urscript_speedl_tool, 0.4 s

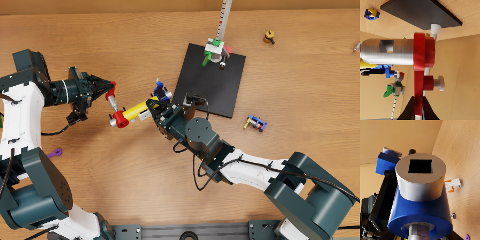R -73 744 291, -74 14 66, 10 99 -11, 28. L -180 716 336, 83 42 36, -46 17 87, 7. Camera 928, 0 95 32, 100 0 0

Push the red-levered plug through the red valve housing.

speedl(in_tool([0.000, 0.000, 0.000, 0.00, 0.00, 0.00]), a=5) # right
rq_move(255) # right
speedl(in_tool([0.000, -0.008, 0.002, 0.01, 0.02, 0.01]), a=5) # left
rq_move(255) # left
